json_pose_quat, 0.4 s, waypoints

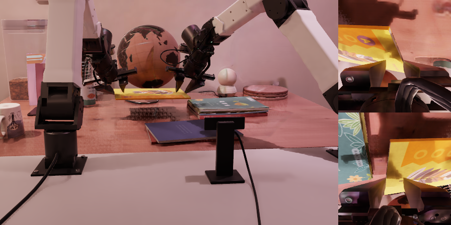R 509 5 78, 54 31 -79, -22 95 22, 31. L 490 215 82, 68 -26 -68, 15 96 -22, 30. Camera -699 153 296, 97 -8 -24, -9 -100 0
{"right": {"position": [0.509, 0.005, 0.078], "rotation": [0.295, -0.073, 0.942, 0.141], "gripper": 0.031}, "left": {"position": [0.490, 0.215, 0.082], "rotation": [0.376, 0.026, 0.917, -0.132], "gripper": 0.030}}

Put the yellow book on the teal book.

{"right": {"position": [0.507, -0.015, 0.108], "rotation": [0.322, -0.119, 0.915, 0.211], "gripper": 0.030}, "left": {"position": [0.492, 0.125, 0.102], "rotation": [0.389, 0.052, 0.905, -0.166], "gripper": 0.029}}
